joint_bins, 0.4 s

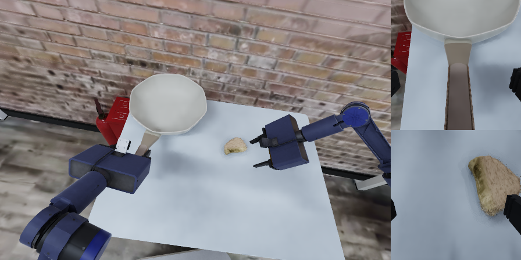R joints -33 45 73 -107 77 85 -54, 562 -301 97, 9 55 -83, 99 -15 1, 82. L joints 42 111 -48 -107 25 79 -13, 575 92 168, 71 -27 -65, -36 -93 -1, 82. Base. Head -9 59. Camera 328 -12 660, 51 -14 -85, -13 -99 9

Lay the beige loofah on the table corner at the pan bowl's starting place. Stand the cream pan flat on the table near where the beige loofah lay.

144 136 122 153 130 139 106 255 128 128 128 128 128 128 128 255 128 128 128 128 128
